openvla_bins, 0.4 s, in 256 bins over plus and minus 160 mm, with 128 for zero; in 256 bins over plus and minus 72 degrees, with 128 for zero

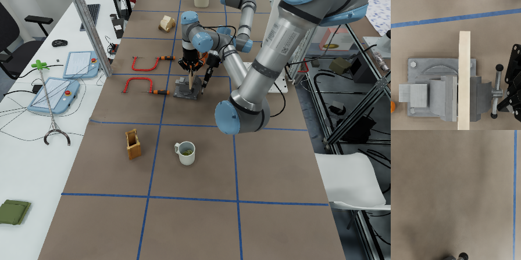R 53 -258 1282, -33 89 32, -13 29 -95, 0. L -23 -306 1206, 1 57 82, 99 13 -10, 10. Camera 998, 0 -57 -82

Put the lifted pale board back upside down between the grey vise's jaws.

153 47 107 128 128 128 118 126 133 88 154 128 129 0
